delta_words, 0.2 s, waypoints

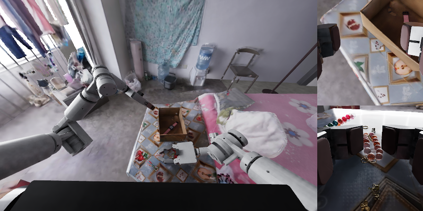R 7 875 312, -96 29 2, 2 1 100, 26. L -83 578 601, 36 83 42, 71 4 -70, 102. Base. Camera 894, 0 70 71, 100 0 0

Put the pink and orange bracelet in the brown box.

R right 1 up 3 near 2 tipaway 0 close 1 L right 0 tipaway 0 close 1 B500500500
